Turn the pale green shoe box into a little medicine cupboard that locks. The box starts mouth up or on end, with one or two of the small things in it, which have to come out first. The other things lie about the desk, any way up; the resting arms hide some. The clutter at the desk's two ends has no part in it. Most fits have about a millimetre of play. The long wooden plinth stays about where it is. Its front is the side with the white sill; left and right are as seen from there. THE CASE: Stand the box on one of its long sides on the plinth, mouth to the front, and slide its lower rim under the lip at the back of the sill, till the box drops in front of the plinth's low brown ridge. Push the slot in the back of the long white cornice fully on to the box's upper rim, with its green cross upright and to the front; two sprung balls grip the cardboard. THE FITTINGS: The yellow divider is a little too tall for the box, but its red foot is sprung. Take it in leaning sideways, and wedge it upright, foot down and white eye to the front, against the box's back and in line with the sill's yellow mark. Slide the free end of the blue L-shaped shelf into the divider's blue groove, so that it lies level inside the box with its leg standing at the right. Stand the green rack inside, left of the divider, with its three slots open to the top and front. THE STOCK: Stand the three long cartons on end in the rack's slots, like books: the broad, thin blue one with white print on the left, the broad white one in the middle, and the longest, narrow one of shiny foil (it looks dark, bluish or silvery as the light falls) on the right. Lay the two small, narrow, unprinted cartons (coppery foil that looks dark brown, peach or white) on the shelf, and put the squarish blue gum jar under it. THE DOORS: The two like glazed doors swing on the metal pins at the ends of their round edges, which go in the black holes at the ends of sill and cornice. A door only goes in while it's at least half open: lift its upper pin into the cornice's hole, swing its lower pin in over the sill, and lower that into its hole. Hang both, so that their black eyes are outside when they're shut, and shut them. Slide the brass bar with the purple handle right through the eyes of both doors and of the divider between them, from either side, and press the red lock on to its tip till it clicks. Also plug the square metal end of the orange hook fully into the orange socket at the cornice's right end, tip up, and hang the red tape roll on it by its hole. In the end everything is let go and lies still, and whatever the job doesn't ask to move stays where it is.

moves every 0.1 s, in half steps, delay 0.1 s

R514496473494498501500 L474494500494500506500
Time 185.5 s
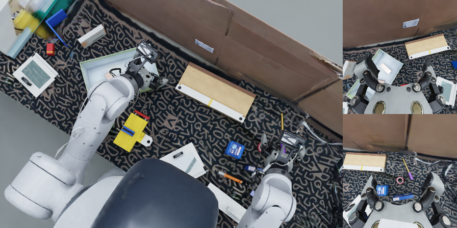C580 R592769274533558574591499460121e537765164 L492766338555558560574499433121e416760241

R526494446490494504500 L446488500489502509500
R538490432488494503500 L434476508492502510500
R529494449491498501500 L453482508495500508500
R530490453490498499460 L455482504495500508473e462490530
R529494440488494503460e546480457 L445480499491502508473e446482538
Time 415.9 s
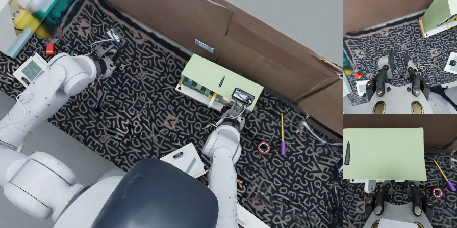C580 R563788308537563568588500453034e541764187 L461767341546579542567500426021e376735262

hold
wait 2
R495494492
R491488482
R488480472
R483474466
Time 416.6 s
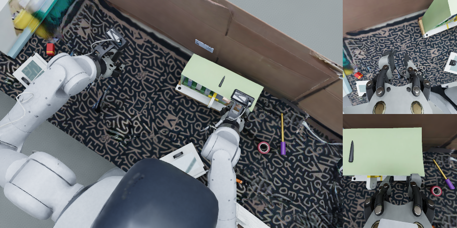C580 R561786304537563568588500453034e541765185 L461767341546579542567500426021e376735262

R478464462
R475460456
R483474473
R494494490e511498495
Re512498500
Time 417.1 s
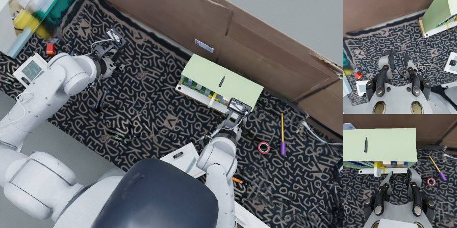C580 R557779297537563568588500453034e541765180 L461767341546579542567500426021e376735262

hold
hold
hold
R502506473493488500500
R505512443487474498500
R512512448491482496500
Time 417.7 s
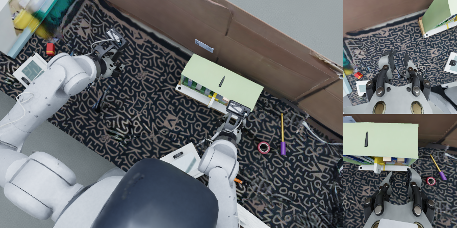C580 R556780292529566569593498462034e545764176 L461767341546579542567500426021e376735262

R513514445490482495500
R504518434486474497500
R511514446488482496500
R511514446488482496500
R507516435486474497500
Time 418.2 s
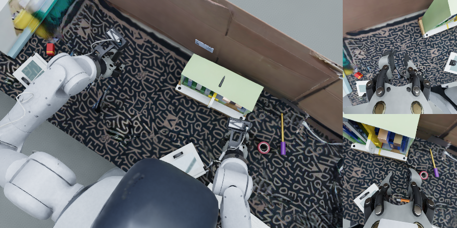C580 R557783279518572567598493481034e555760162 L461767341546579542567500426021e376735262

R512514448491482496500
R512512448491482496500e544464449
R507516435486474497500e551452442
R514512447489480493500
R512512448490480495500
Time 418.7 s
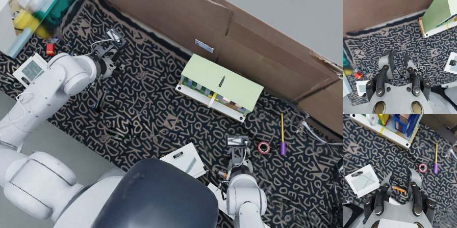C580 R559786265507578562599490502034e564751149 L461767341546579542567500426021e376735262

R505514436488474496500
R511514449490482495500
R509514447488482496505
R507516435486474497505
R509514447489480497500
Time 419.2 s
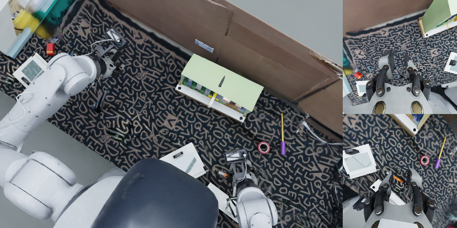C580 R559790250495584554596489526038e572738139 L461767341546579542567500426021e376735262

R509514447488480496500
R507514435488474496500
R508512448489482497500e530436477
R507516444486480497500e530432484
R507516435485472495500
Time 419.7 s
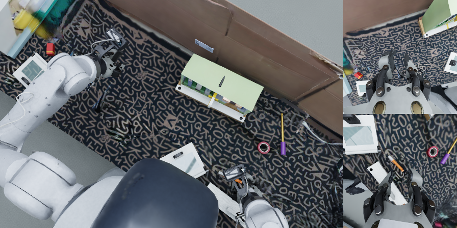C580 R560792236487589544588490546038e578724132 L461767341546579542567500426021e376735262

R507514446488480496500
R506516445489480497500
R504518434486474497500
R506516445489482497500
R506514449490484499500
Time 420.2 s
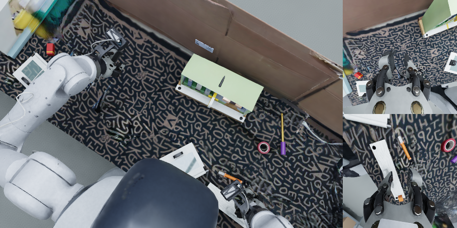C580 R562796223482593531577493564038e580714128 L461767341546579542567500426021e376735262

R507514446489480497500
R506514449489482497500
R503508470493492500500
R504508476494494499500
R502508473494490499500
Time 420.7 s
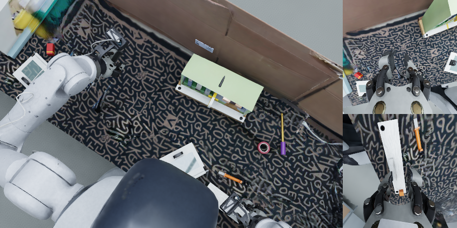C580 R562798213480595522568497574038e577712125 L461767341546579542567500426021e376735262

R502506473496492500500
R503504479496494500500e502482496
R504506483497496499500e510478501
R501506483496494498500
R500506481496494500500
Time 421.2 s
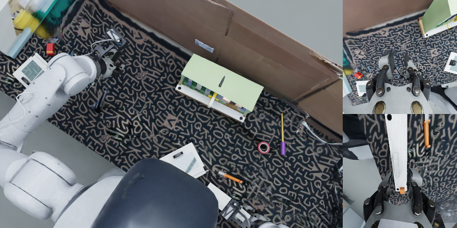C580 R563799209480596519564498577038e577710124 L461767341546579542567500426021e376735262

R501504483496494500500
R503504486497496499500
R502502492e507486503
Re509486504
R500502496
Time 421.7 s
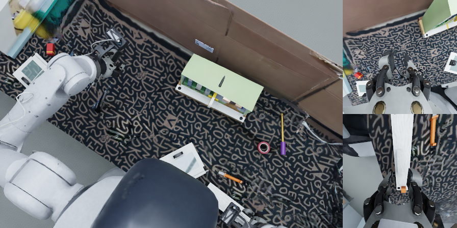C580 R563799207479596516561500579038e577708124 L461767341546579542567500426021e376735262

hold
hold
hold
R496522505
R492544510
R492548505
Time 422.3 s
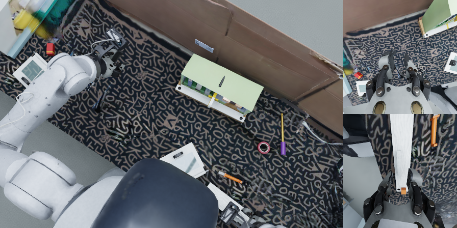C580 R562805208479596517562500579038e583705129 L461767341546579542567500426021e376735262

R492544503499496498500
R496534500
R495526496
R499514498
R500504496
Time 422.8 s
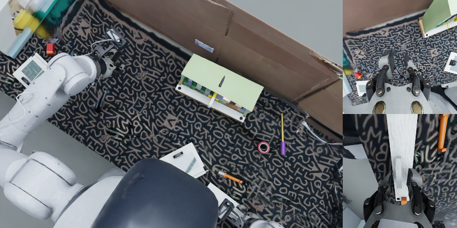C580 R560811209480596517561499579038e592700139 L461767341546579542567500426021e376735262

R501500497498498501462
R501500497498500501462
R503500501500500500476
R501500502500500500488
R501500502500500500488
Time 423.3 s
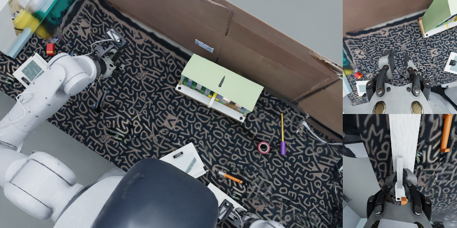C580 R560811209479596516560500580013e591701138 L461767341546579542567500426021e376735262

R500500500500500500488
R499478498
R498456497
R498442515506506501490
R500442512504506500490
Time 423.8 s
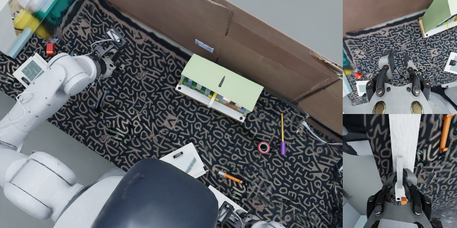C580 R560804208479597514559501581013e585706131 L461767341546579542567500426021e376735262

R501466506
R499490503
hold
hold
hold
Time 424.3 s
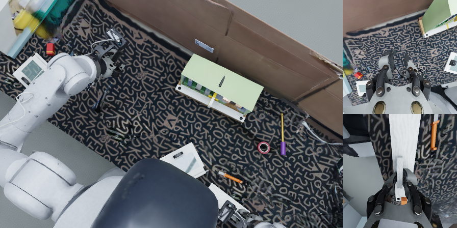C580 R560800208480597516560500580013e584705131 L461767341546579542567500426021e376735262

hold
R492472536500498500490
R483446572500496500490
R484436592502490499490
R488442590500488496490
R493456580500488493490
R492466571501488494490
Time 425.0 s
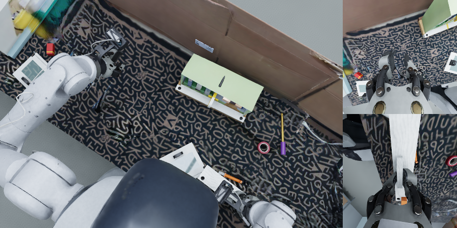C580 R555787229478596516559500581013e598690154 L461767341546579542567500426021e376735262

R489472561499492498490
R489474566499494498490
R488476568501494497490
R487478569501494497490
R485480571
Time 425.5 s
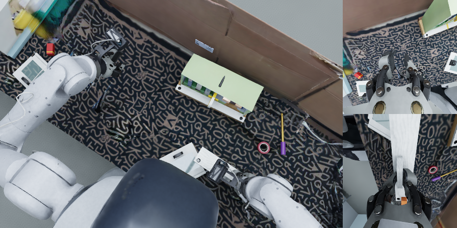C580 R551780244477596514555501584013e600679177 L461767341546579542567500426021e376735262

R484482573502494499490
R483484572502494499490e480472578
R483486572500494500490e476474576
R486484572501494497490
R484484573
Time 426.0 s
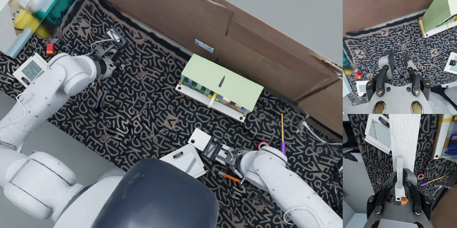C580 R547776264477596513552501586013e596674197 L461767341546579542567500426021e376735262

R483488572502496499490
R484488573500494500490
R482488573
R483488574502496499490
R482488573502494499490
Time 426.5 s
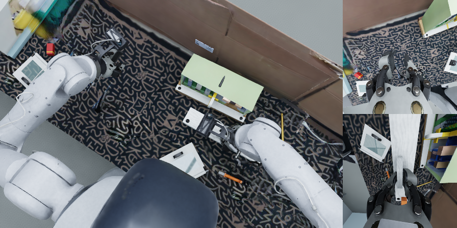C580 R543773280476596512548501587013e589673211 L461767341546579542567500426021e376735262

R482488573
R482486573500496500490
R482486573
R484486569502496499490e455500549
R487490543e468496532
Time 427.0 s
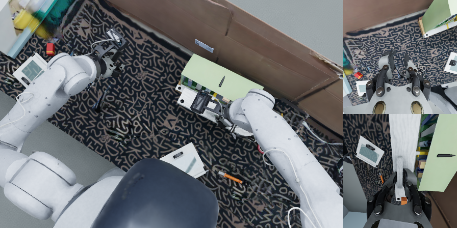C580 R539770297475596511545501589013e581675223 L461767341546579542567500426021e376735262

R492492536
R494490536
R492490536500498500490
R492490529
R493492523
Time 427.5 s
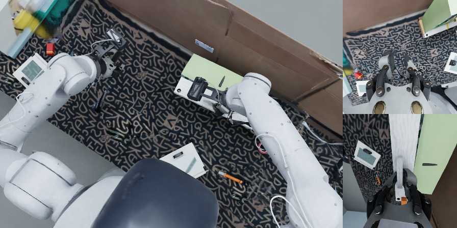C580 R537768305476596511544501590013e575675229 L461767341546579542567500426021e376735262

R494494518
R494494518
R496494517
R495494515502498499490
R495494515
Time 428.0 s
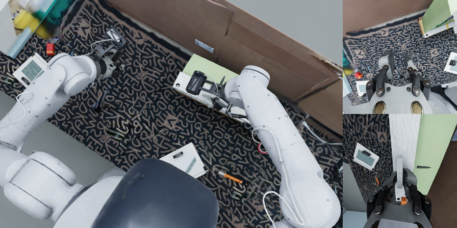C580 R537767308476596511543501590013e573676231 L461767341546579542567500426021e376735262

R496496512
R497498507
hold
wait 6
R501504502
R504508502
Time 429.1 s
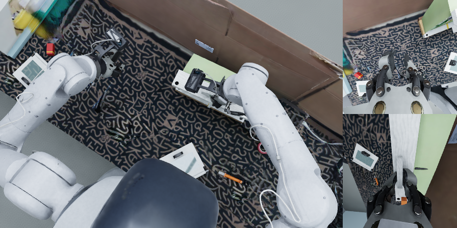C580 R536766310476597511543500590013e572677232 L461767341546579542567500426021e376735262

R503512501
R501514502
R501512502
R502508499
R502506499
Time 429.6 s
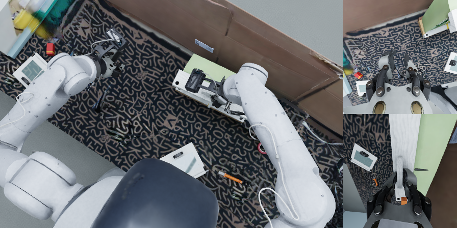C580 R536769310476596511543500590013e572678233 L461767341546579542567500426021e376735262

R502506499
R502506499
R502506499
R500506500
R502506499
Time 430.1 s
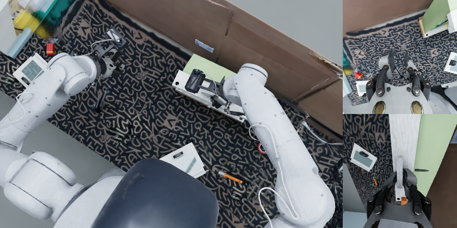C580 R536769310476596511543500590013e571679233 L461767341546579542567500426021e376735262

R500500500
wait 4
R505502504
R508502509
R508502509
R509502504
R512502500
R509502504500502500490
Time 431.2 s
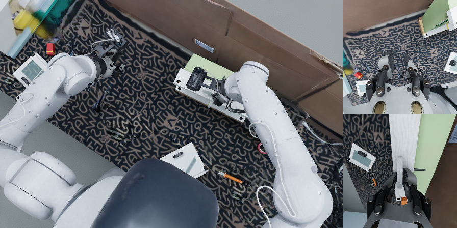C580 R538769312476596511543500590013e570679234 L461767341546579542567500426021e376735262

R508502509500506500490
R504502510
R503502508e488494507
R503502508e488494507
R505502508
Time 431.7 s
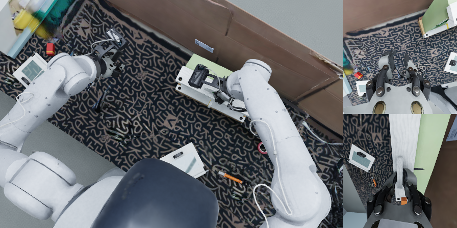C580 R539769314476596511545501589013e570679235 L461767341546579542567500426021e376735262

R500500500
R500500500
hold
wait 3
R501500502
R502502503
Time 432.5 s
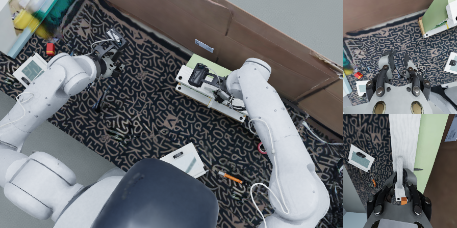C580 R539769314476596512545500589013e569679235 L461767341546579542567500426021e376735262

R503502505
R504502507
R504502507
R503500505
R503500505
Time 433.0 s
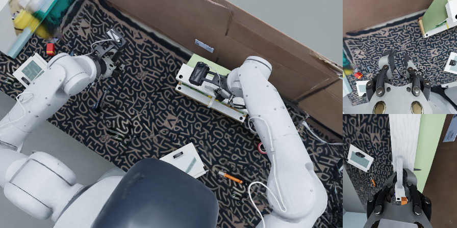C580 R539769316476596511545500589013e568680236 L461767341546579542567500426021e376735262

R504500507
R505500504
R500500500
hold
hold
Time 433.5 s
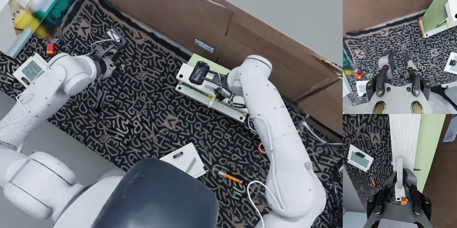C580 R539769316476596511545501589013e567680236 L461767341546579542567500426021e376735262

hold
hold
R501500502500500500517
R501500502500500500517
R501500502500500500513
hold
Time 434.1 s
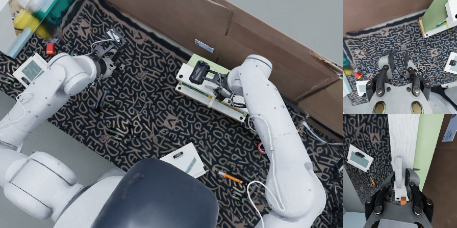C580 R540769316476597511545500589028e567680236 L461767341546579542567500426021e376735262

hold
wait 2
R504482495
R508462495
R517436497
R522422493
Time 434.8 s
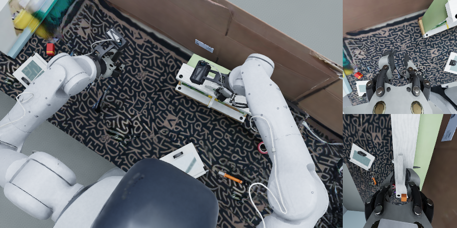C580 R541761314476597510544502590028e568675234 L461767341546579542567500426021e376735262

R525408494
R526402493
R518438498
R508476502
hold
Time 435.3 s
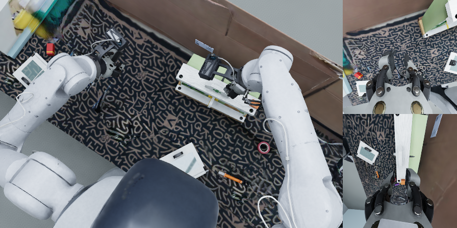C580 R545747313476597511545501589028e571669230 L461767341546579542567500426021e376735262

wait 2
R488518481500490504500
R477540463500480507500
R472550454498478508500
R469548453498476508500
R468546452497472511500
